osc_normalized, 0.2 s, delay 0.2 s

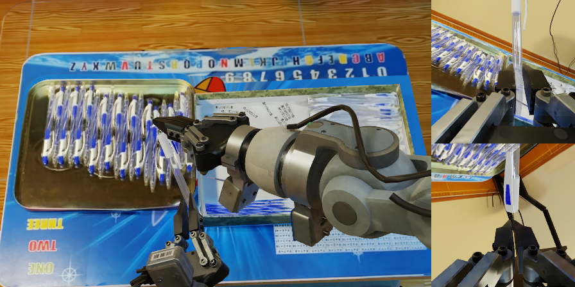R 562 47 176, 52 76 -38, -71 64 30, 3. L 492 14 98, 100 5 -7, 7 -91 40, 9. Camera 88 -18 916, 51 0 -86, -1 -100 0

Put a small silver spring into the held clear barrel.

[-0.016, -0.007, -0.014, 0.000, 0.000, 0.000, 1.00, 0.000, 0.000, 0.000, 0.000, 0.000, 0.000, 1.00]
